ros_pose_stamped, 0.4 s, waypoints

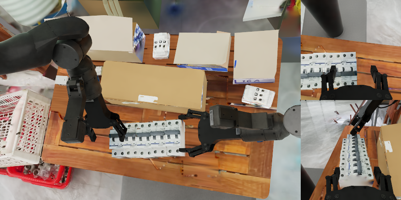R 264 -60 104, -7 96 -26, 100 7 1, 71. L 247 132 110, -60 -3 -80, -4 100 -1, 72. Camera 157 -198 866, 23 28 -93, 7 -96 -27
right_pose: {position: {x: 0.2640, y: -0.0605, z: 0.1044}, orientation: {x: -0.538, y: -0.582, z: -0.416, w: 0.445}}
right_gripper: {position: 0.0711}
left_pose: {position: {x: 0.2475, y: 0.1325, z: 0.1096}, orientation: {x: 0.015, y: -0.949, z: 0.011, w: 0.315}}
left_gripper: {position: 0.0716}

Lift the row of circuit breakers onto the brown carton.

right_pose: {position: {x: 0.2638, y: -0.0606, z: 0.1046}, orientation: {x: -0.539, y: -0.583, z: -0.415, w: 0.444}}
right_gripper: {position: 0.0720}
left_pose: {position: {x: 0.2481, y: 0.1387, z: 0.1069}, orientation: {x: 0.153, y: -0.916, z: 0.063, w: 0.366}}
left_gripper: {position: 0.0724}
